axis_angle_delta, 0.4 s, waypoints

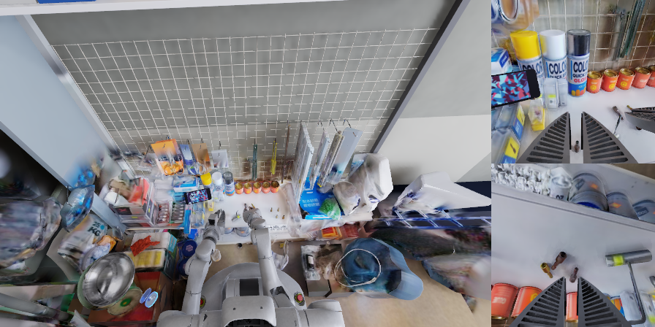R 633 -11 38, 71 17 -68, -25 97 -2, 17. L 574 143 122, 87 -14 -47, -16 -99 0, 16. Camera -51 -10 1281, 65 0 -76, -4 -100 -3

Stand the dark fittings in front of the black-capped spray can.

right position: 1.4 1.0 -0.9; rotation: 0.54 -0.84 0.04 0.4; gripper: 1.8
left position: 0.1 0.1 0.0; rotation: 0.44 0.15 -0.89 0.1; gripper: 1.8
